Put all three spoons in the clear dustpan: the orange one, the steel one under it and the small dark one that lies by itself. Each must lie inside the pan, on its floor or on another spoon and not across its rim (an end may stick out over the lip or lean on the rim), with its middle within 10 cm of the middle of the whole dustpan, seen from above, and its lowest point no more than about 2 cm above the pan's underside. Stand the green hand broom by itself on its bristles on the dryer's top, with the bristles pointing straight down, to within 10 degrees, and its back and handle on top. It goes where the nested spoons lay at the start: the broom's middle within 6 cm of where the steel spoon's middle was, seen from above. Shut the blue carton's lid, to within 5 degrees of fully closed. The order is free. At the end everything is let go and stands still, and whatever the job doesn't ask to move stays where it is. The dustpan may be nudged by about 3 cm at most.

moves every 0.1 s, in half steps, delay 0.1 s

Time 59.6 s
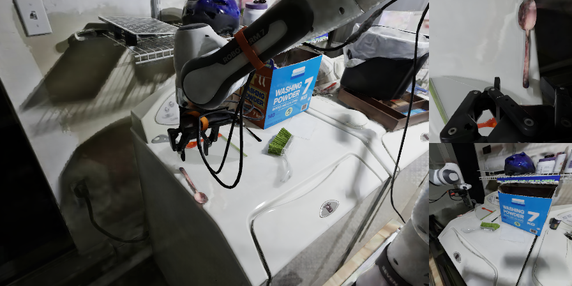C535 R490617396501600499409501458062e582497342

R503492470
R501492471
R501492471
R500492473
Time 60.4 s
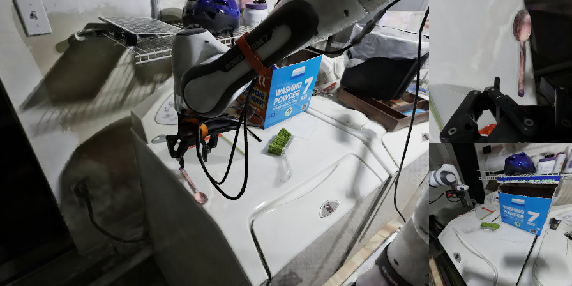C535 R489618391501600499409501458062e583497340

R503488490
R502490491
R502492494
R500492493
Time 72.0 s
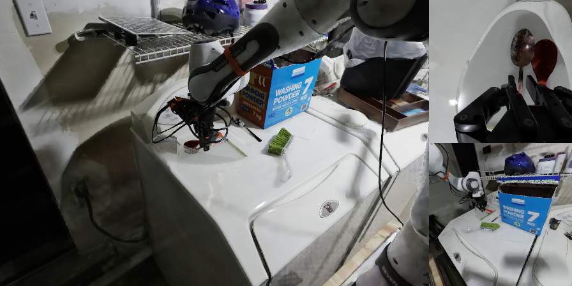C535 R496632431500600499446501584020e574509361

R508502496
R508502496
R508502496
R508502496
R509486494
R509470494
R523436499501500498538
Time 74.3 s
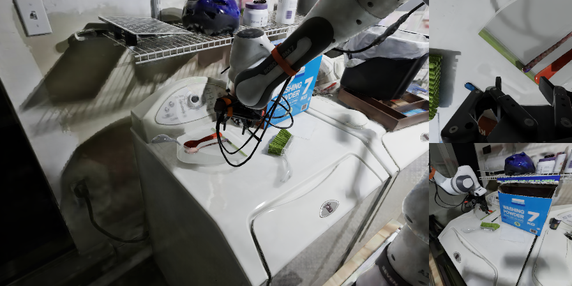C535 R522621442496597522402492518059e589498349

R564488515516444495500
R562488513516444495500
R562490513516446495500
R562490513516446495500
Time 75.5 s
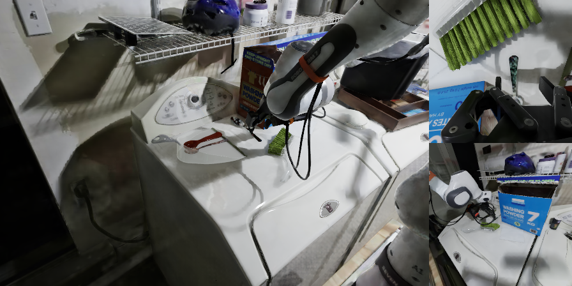C535 R543623449484593534411501455059e596495347

R515484503506480499500
R515486503507480498500
R515486503506480499500
R510486503506484499500
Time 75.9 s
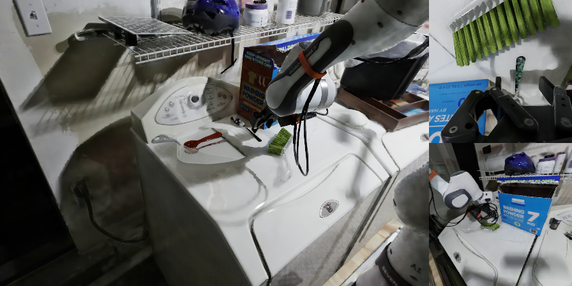C535 R546623449481592534415502447059e597495346

R504486501504490501500
R500484500503494500500
R497486498
R497484498
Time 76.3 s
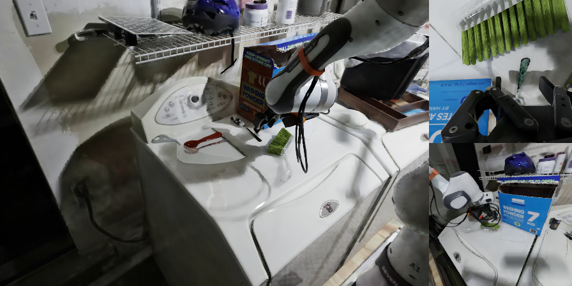C535 R547623450480592534418503443059e597495346

R497484498
R497484498
R497484498
R497484498
R497486498
R498492496
R500496497
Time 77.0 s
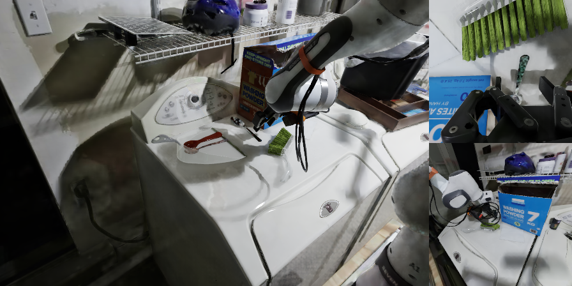C535 R547621450480591535418504442059e597495345

hold
hold
hold
R497506500499500502472
R492510504499502502472
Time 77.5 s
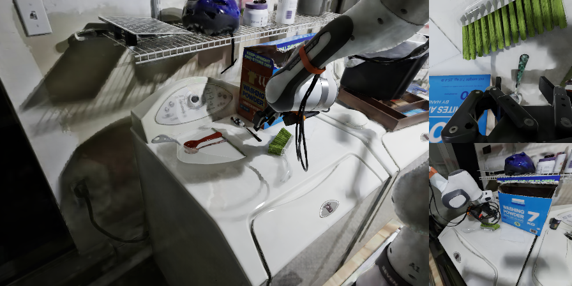C535 R547621450480591536418504442057e597495345

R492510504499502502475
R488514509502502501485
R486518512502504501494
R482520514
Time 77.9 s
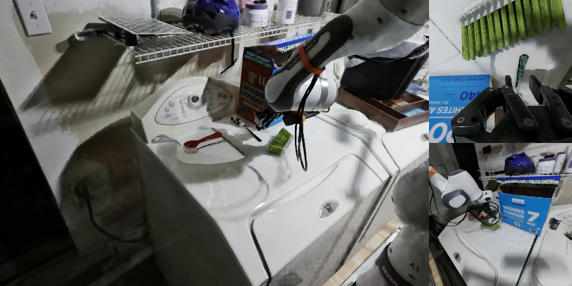C535 R547621450479591535418504442030e597495345

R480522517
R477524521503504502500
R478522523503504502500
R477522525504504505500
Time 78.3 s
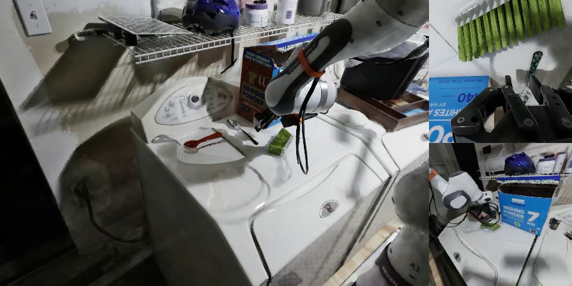C535 R546622450480591536418504443030e597495346

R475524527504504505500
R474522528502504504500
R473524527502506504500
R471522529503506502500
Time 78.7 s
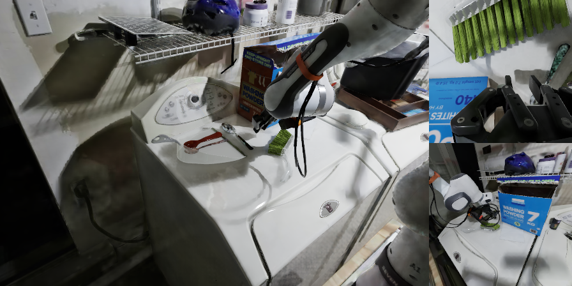C535 R545624451479591537417504444030e596496349

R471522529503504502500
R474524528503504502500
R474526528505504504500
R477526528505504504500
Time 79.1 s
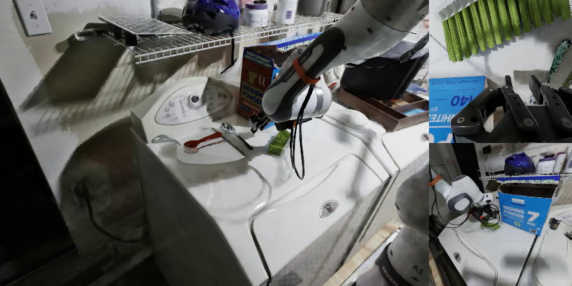C535 R543626452479590538416504445030e595497351

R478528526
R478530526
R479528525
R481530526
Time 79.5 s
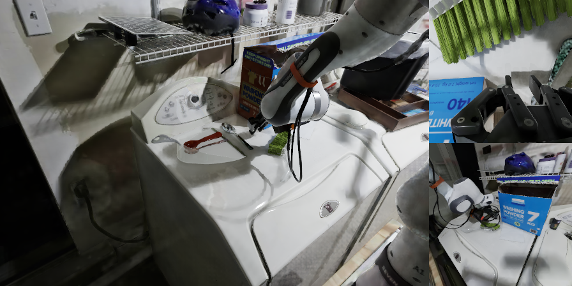C535 R542628453479589539416503446030e594498353

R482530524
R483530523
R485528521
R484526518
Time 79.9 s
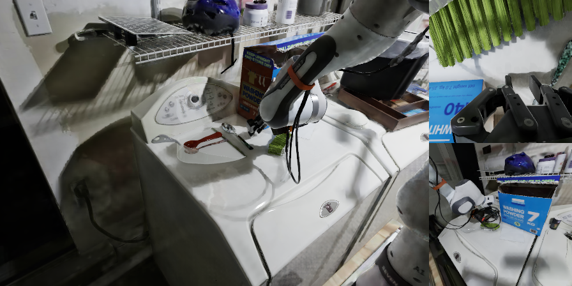C535 R541630454479589539416503446030e593500355

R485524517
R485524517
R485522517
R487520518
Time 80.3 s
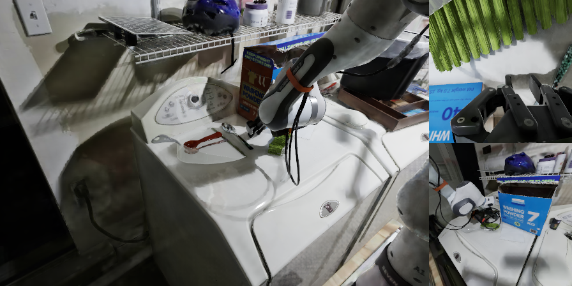C535 R541632454478589539416503446030e592500357

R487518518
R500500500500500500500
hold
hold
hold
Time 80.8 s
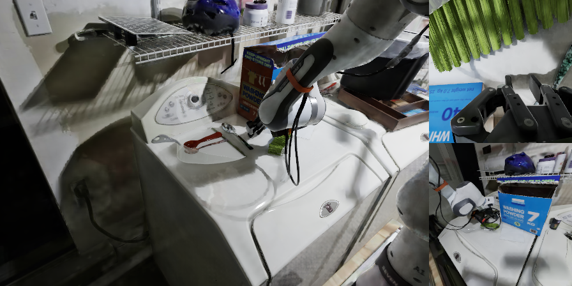C535 R541632454478589539416503446030e592500357

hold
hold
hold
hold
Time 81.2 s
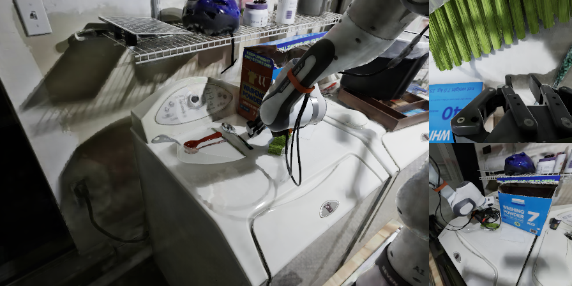C535 R541632455478589540416504446030e593500357

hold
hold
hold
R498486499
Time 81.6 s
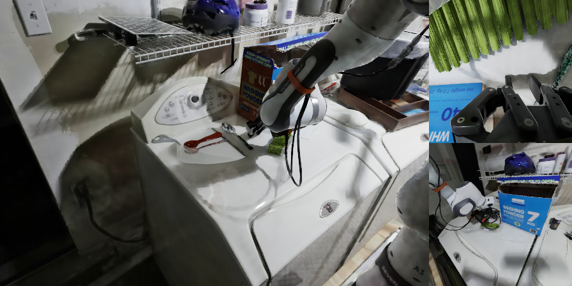C535 R541632454478589539416503446030e593500357

R496472495
R475454484491500496500
R453438470481500489500
R435440474472500484520
R428446487470500483520
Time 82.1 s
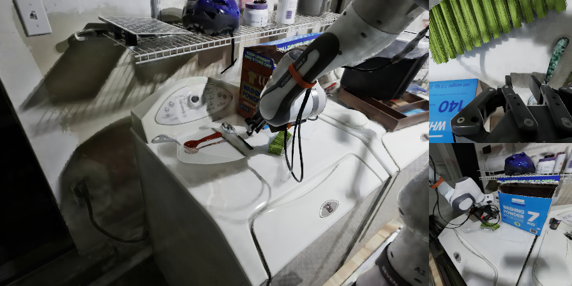C535 R538627451481592534416503446032e593498353

R434462501473502485517
R448482516472502484508
R458496524472502484500
R461506529472500484500
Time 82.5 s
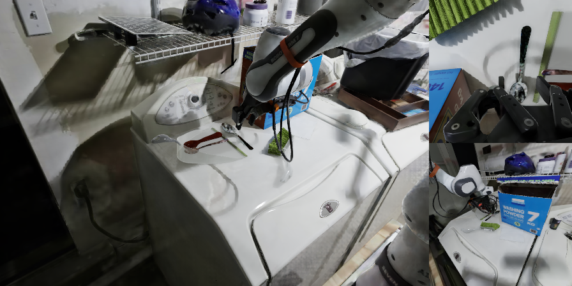C535 R530620448489597520416501446050e592497349

R466512530481500489500
R464516528483500490500
R465518527484500491500
R464516526483498490500
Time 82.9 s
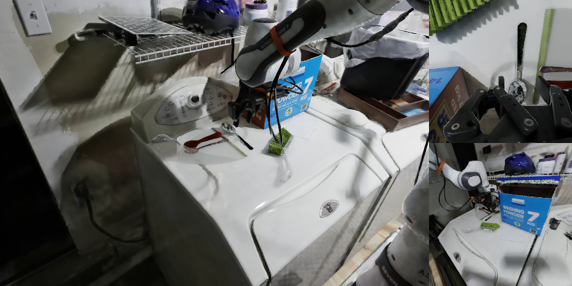C535 R528619450495599510415501447050e589499353

R463512527483498490500
R463512527483498490500
R465514524488498493500
R469516522492500497500
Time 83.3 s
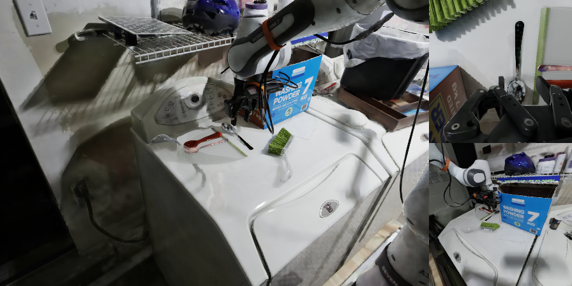C535 R526618451500600502416501446050e587502357

R473518517
R476516512
R478514509
R480512507
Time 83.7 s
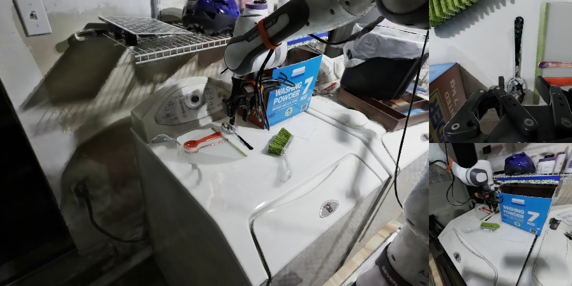C535 R525619453500600501415501447050e585504360

R482512507
R485510507
R488508506
R489508504
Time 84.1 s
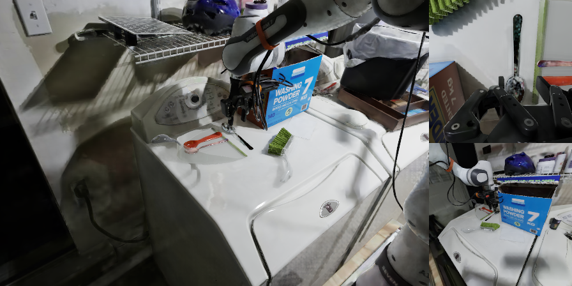C535 R524619453501600500416501447050e585504361

R490506503
R492506501
R492504501
R492504501
R492504501
R492504501
R492506501
R492506501
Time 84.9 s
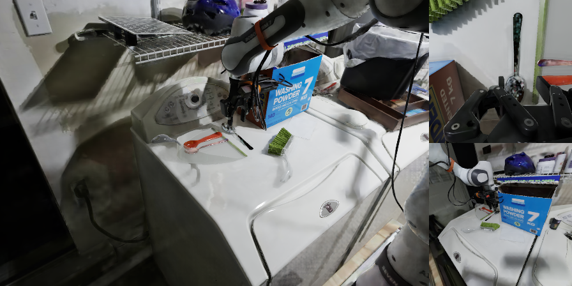C535 R524620453501600500416501446050e584505361

R494504501
R494502501
R497502500
R496500499
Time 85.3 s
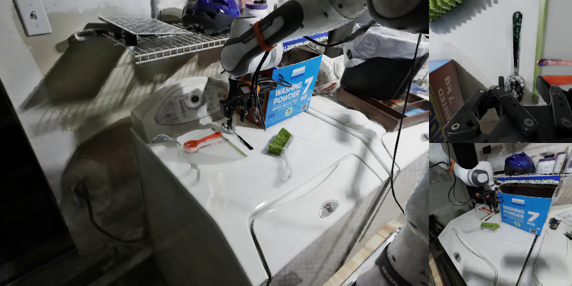C535 R523620454501600500416501446050e584505361

R496502499
R496502499
R496502499
R502512491499498502482
R507524483499496502482
R510546480499496502485
R512564477499496502495
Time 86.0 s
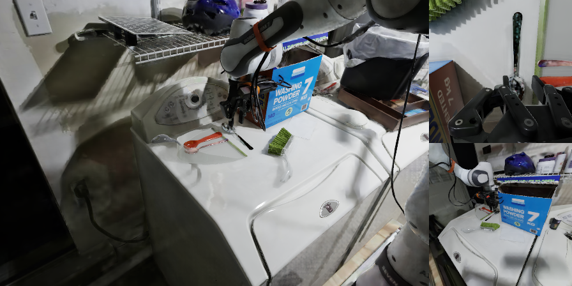C535 R524622453502600499416501446035e583506362

R507564483
R504558491
R502544497505496504500
R501534498505496504500
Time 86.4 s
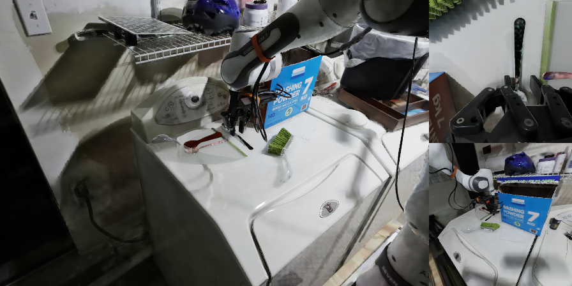C535 R525630451502600498416501446032e582507364

R501524498505496504500
R502518497503496502500
R502514497503496502500
R502516497503496502500
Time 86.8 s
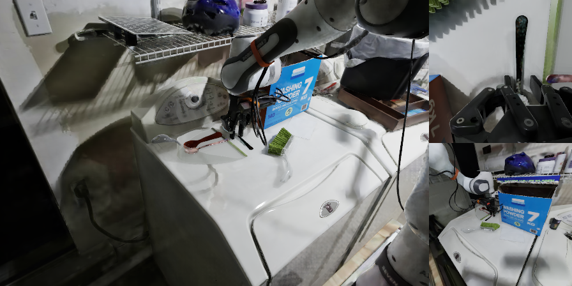C535 R525633451502600498416501446032e582508365

R502516497503496502468
R502516497503496502468
R502516497503496502471
R506514495503496502481
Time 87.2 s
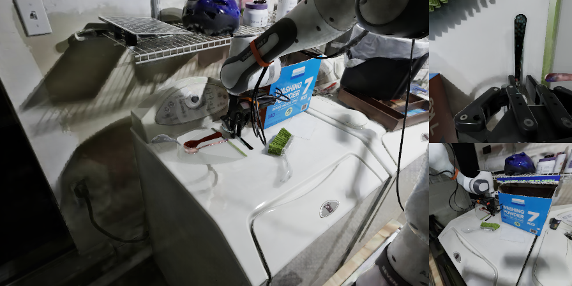C535 R524633451502600499416501446015e582508365

R506514495503496502491
R506514495503496502493
R506514495503496502493
R506514495503496502493
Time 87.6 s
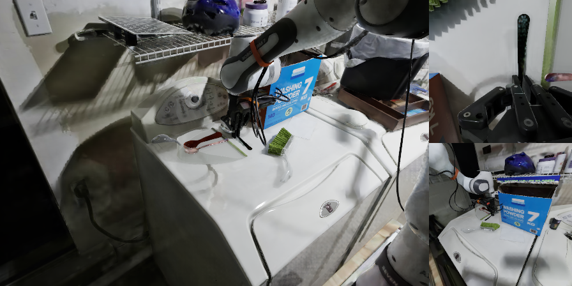C535 R524633451502600499416501446008e582508365

R508514493
R508514493
R508514493
R508514493
R508496493
R508478493
R500444483502494501493
R491410471502490501493
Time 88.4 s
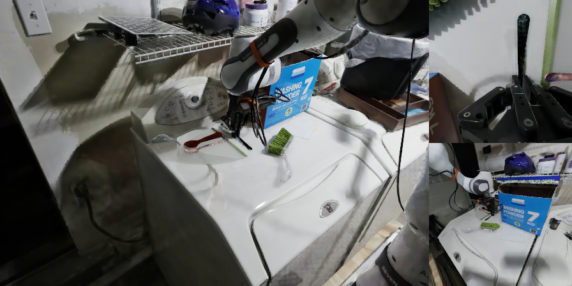C535 R524632451501600499416501446008e582508364

R489408464502474501493
R487420461500460500493
R488446459499448502493
R491468458498444499493
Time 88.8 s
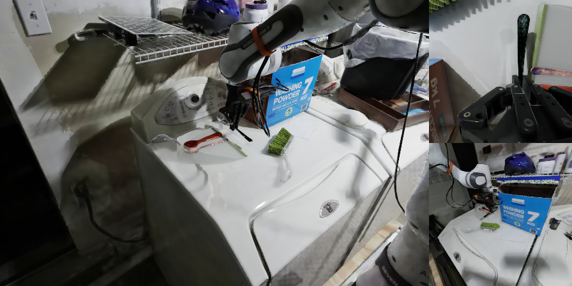C535 R521622449501600500423501436008e583505360

R491480458498442499493
R492482457498442499493
R492480457500440500493
R492480457500440500493
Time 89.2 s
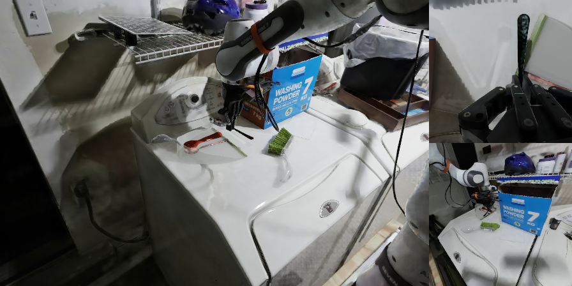C535 R517621445501600500443500418008e583503358

R493480455500440500493
R493480455500440500493
R493482455500440500493
R492482457501440498493
